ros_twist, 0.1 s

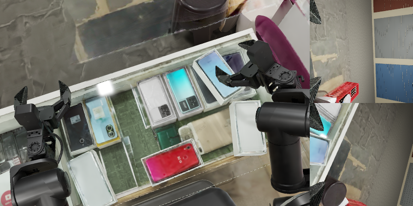R 483 -321 160, 77 24 -59, 40 -90 15, 95. L 592 225 158, 94 -15 -29, -15 -99 0, 95. Camera 164 21 1052, 26 -9 -96, -34 -94 0

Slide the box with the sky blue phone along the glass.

right_twist: {linear: {x: -0.008, y: 0.006, z: -0.031}, angular: {x: -0.58, y: -0.04, z: 0.50}}
right_gripper: {position: 0.095}
left_twist: {linear: {x: 0.000, y: 0.000, z: 0.000}, angular: {x: 0.00, y: 0.00, z: 0.00}}
left_gripper: {position: 0.095}
